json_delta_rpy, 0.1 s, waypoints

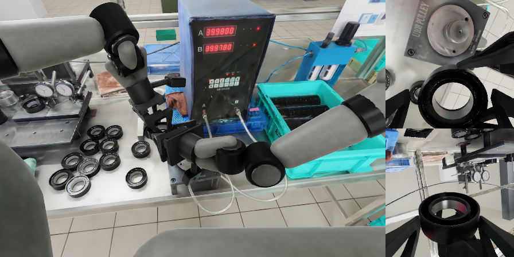R 402 129 211, 70 64 -30, -64 76 13, 63. L 422 145 210, -17 -32 -93, -81 -49 32, 88. Base. Camera 66 62 564, 70 -1 -71, -1 -100 0

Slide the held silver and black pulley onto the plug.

{"right": {"position": {"x": -1.9, "y": 0.0, "z": -1.9}, "grip": 0.58}, "left": {"position": {"x": -4.0, "y": -2.0, "z": -2.0}, "rotation": {"roll": -0.2, "pitch": 0.3, "yaw": -0.2}, "grip": 0.64}}
